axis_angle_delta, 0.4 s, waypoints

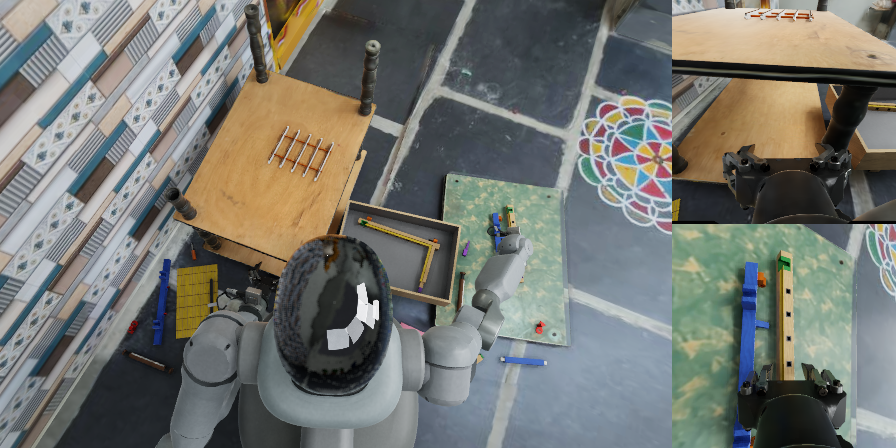R 481 -681 60, 27 -41 -87, 6 -89 45, 47. L 297 212 228, 80 -11 -59, -14 -99 1, 97. Camera -41 0 1533, 36 2 -93, 9 -100 2

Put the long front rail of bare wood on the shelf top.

right position: 0.3 -0.1 -1.1; rotation: 0.77 -0.26 -0.58 1.0; gripper: 4.6
